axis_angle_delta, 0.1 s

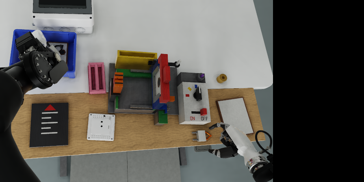R 213 -174 45, 13 85 -50, 99 -14 2, 65, tips -116 102 153, -126 184 162, -106 114 121, -122 112 104, -143 110 95. L 504 338 63, 25 -52 -82, 79 59 -14, 36, tips 48 108 187, 51 179 197, 52 125 145, 71 129 131, 93 133 126. Camera 153 203 774, 29 -17 -94, -4 -98 17

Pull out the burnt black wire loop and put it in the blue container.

right position: 0.0 0.0 0.0; gripper: 6.8; thumb: 0.0 0.1 0.0; ring: 0.0 0.0 0.0
left position: -0.2 -0.1 -1.2; rotation: -0.12 -0.99 -0.04 0.4; gripper: 0.0; thumb: 0.0 0.0 0.0; index: 0.0 0.0 0.0
